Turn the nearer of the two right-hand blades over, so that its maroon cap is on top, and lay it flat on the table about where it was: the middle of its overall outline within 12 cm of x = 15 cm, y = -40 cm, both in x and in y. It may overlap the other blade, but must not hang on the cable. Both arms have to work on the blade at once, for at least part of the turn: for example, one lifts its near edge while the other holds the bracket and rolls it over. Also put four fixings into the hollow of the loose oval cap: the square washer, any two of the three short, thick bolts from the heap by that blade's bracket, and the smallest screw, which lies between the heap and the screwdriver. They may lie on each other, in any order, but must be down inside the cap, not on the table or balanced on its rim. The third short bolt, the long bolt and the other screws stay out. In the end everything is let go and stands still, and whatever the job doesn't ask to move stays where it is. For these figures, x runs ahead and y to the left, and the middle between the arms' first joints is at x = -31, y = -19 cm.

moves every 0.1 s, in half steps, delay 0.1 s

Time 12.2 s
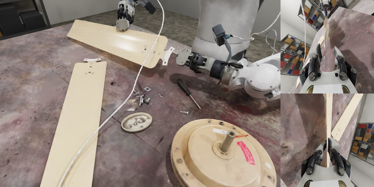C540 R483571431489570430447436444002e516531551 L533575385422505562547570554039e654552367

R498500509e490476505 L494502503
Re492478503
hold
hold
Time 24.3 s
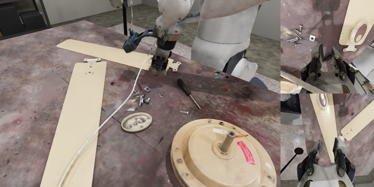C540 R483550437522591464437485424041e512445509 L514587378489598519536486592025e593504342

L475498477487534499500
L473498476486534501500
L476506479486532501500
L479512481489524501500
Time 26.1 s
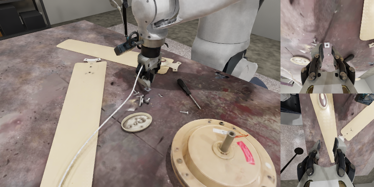C540 R483550437522591464437485424041e512445509 L505593370495600505572500569025e582504351

L504512496
L503512497
L500514497
L501510499
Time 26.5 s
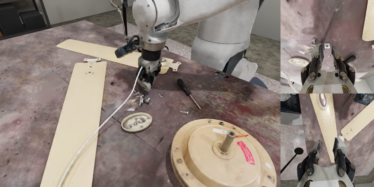C540 R483550437522591464437485424041e512445509 L505595369495600505572500569025e582505351

L501506501
L500506500
L500508500
L500506500
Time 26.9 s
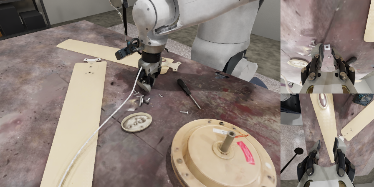C540 R483550437522591464437485424041e512445509 L506596369495600505572500569025e582505352

L500506500
L500506500
L503510500
L500500500
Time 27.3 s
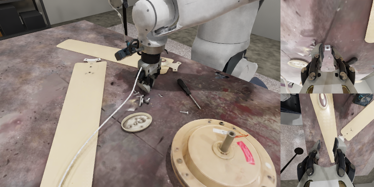C540 R483550437522591464437485424041e512445509 L505597369494600505573501569025e581506352

hold
hold
hold
L500502500500500500474
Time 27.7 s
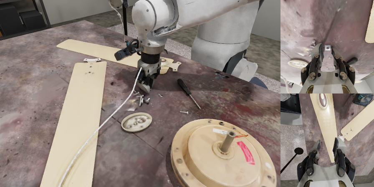C540 R483550437522591464437485424041e512445509 L505597369494600505572501569025e581506352

L500502500500500500474
L500500500500500500484
L500500500500500500484
L500500500500500500484
L500494500
L500486500
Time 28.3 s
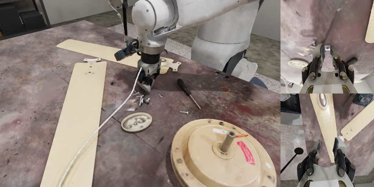C540 R483550437522591464437485424041e512445509 L505597369495600505572500569017e581505352

L500468500
L497452497
L494466497
L496486499
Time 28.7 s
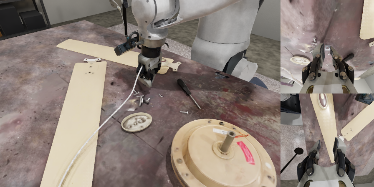C540 R483550437522591464437485424041e512445509 L505591369495600505573500569017e582503351

hold
hold
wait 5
L496490483499500504490
L493480466496500507490
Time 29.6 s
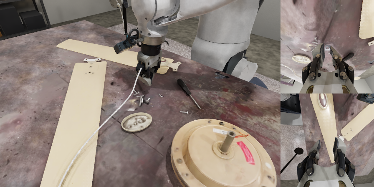C540 R483550437522591464437485424041e512445509 L505590369494600505573501569017e582502350

L489486444495500509490
L484496434496500507490
L488502435497498506490
L490504434497498506490
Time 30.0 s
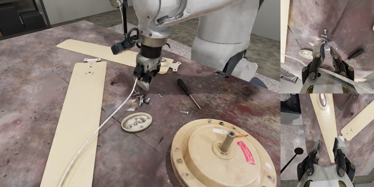C540 R483550437522591464437485424041e512445509 L502588358488599502573507568017e584501348

L489506431497500506490
L488504430495498506490
L488506433495498506490
L491508441
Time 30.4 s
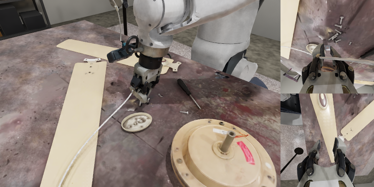C540 R483550437522591464437485424041e512445509 L500588345484599499572512568017e585502348

L493508451497500503490
L494508462499500504490
L497506476
L502512483499498501490
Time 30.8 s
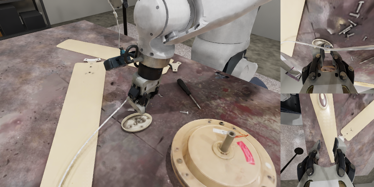C540 R483550437522591464437485424041e512445509 L498589335481598498572515568017e584503349

L501516487
L504518490
L504514490
L502514491499502501490
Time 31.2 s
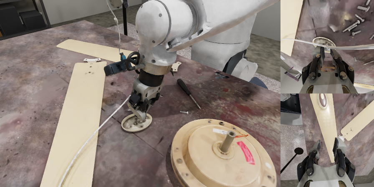C540 R483550437522591464437485424041e512445509 L498591332480598497571516569017e584504349

L502514491
L505514491
L504510493
L501506499e494492503
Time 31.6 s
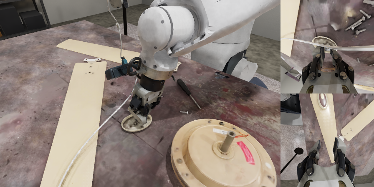C540 R483550437522591464437485424041e512445509 L499593330479598497571518568017e584505349

Le496490502
hold
hold
hold
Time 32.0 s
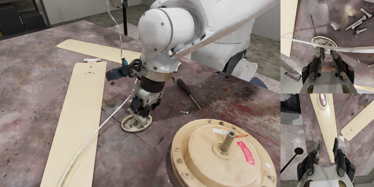C540 R483550437522591464437485424041e512445509 L499594330479598497571517568017e583504350

hold
L500500500500500500514
L500500500500500500511
L500500500500500500509
hold
